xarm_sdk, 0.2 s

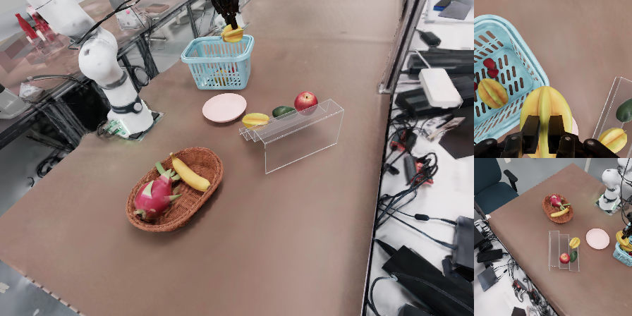R 367 350 315, 16 2 -99, 92 -36 15, 9. Camera 880 -591 706, -38 57 -73, 90 41 -15
arm.set_servo_cartesian([367.1, 350.1, 314.9, 171.6, -4.5, 69.2])
arm.set_gripper_position(128)

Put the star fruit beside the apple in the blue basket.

arm.set_servo_cartesian([338.5, 366.6, 306.5, 171.0, -3.9, 74.8])
arm.set_gripper_position(1)
